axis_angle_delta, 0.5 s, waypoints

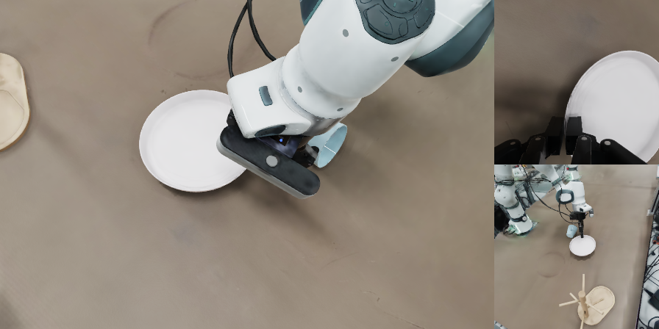R 549 29 52, 14 -29 -95, 37 -87 32, 3. Camera 760 255 636, -30 -34 -89, -74 67 -1

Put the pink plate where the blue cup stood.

position: 5.1 14.7 0.3; rotation: -0.13 -0.01 0.99 15.2; gripper: 0.0
